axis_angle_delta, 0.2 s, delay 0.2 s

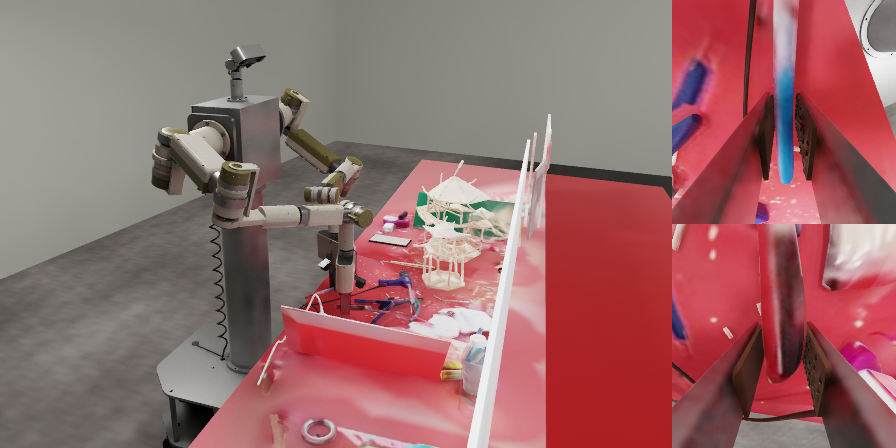R 450 -245 57, 0 1 -100, 27 -96 -1, 26. L 358 -76 34, 1 0 -100, -84 54 -1, 14. Camera 938 -1679 866, -32 88 -34, 94 34 0

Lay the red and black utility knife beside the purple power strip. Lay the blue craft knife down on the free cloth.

right gripper: 0.0
left position: -0.2 -0.2 -1.8; rotation: -0.33 0.59 -0.73 1.0; gripper: 0.0
